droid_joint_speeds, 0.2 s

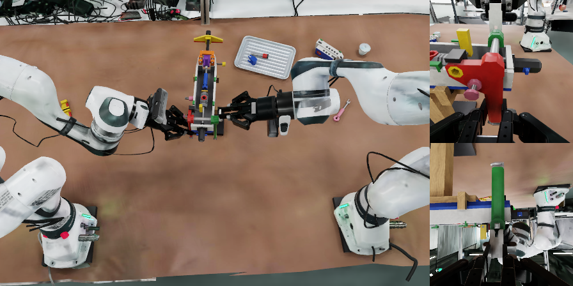R joints 34 -12 16 -152 128 132 35, 275 -33 300, 8 96 -27, -100 9 2, 21. L joints 45 62 -88 -156 -37 190 108, 280 80 185, -11 -86 -50, -99 9 6, 24. Camera -271 20 1221, 43 -2 -90, -4 -100 0

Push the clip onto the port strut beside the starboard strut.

[0.01, 0.02, 0.00, 0.00, 0.02, -0.01, -0.03, 1.00, 0.00, 0.00, 0.00, 0.00, 0.00, 0.00, 0.00, 1.00]
